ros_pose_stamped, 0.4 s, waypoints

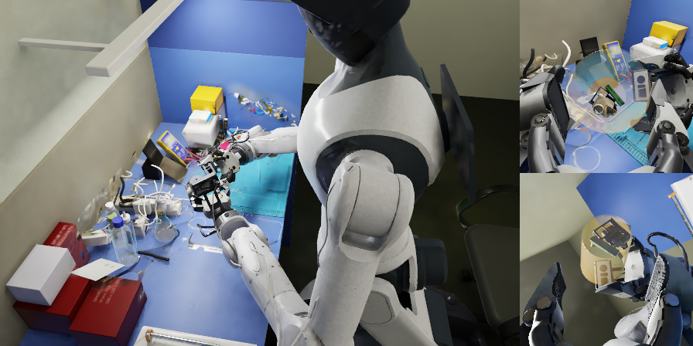R 396 -109 176, 45 89 8, -54 35 -77, 79. L 399 -50 209, 67 -74 12, -75 -65 14, 69. Camera 98 730 959, 13 -74 -66, -99 -17 0
right_pose: {position: {x: 0.3960, y: -0.1088, z: 0.1755}, orientation: {x: -0.565, y: 0.372, z: 0.083, w: 0.731}}
right_gripper: {position: 0.0787}
left_pose: {position: {x: 0.3986, y: -0.0498, z: 0.2092}, orientation: {x: 0.625, y: -0.225, z: 0.659, w: 0.351}}
left_gripper: {position: 0.0693}

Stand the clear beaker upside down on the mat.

right_pose: {position: {x: 0.4168, y: -0.0741, z: 0.1803}, orientation: {x: -0.565, y: 0.373, z: 0.083, w: 0.732}}
right_gripper: {position: 0.0739}
left_pose: {position: {x: 0.3984, y: -0.0499, z: 0.2092}, orientation: {x: 0.625, y: -0.226, z: 0.659, w: 0.352}}
left_gripper: {position: 0.0281}
